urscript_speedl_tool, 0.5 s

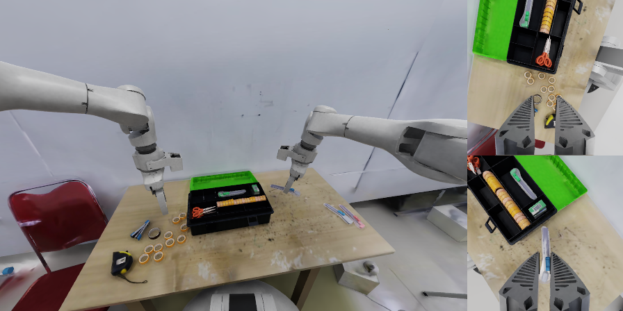R 243 534 612, -14 98 12, 45 -4 89, 27. L -266 485 465, 0 100 0, 42 0 -91, 57. Base. Camera 672, 0 50 87, 100 1 0

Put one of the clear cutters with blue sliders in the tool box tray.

speedl(in_tool([0.261, -0.109, 0.019, 0.01, 0.05, -0.66]), a=5) # right
rq_move(206) # right
speedl(in_tool([0.000, 0.000, 0.000, 0.00, 0.00, 0.00]), a=5) # left
rq_move(131) # left
set_base([0.000, 0.000, 0.000])
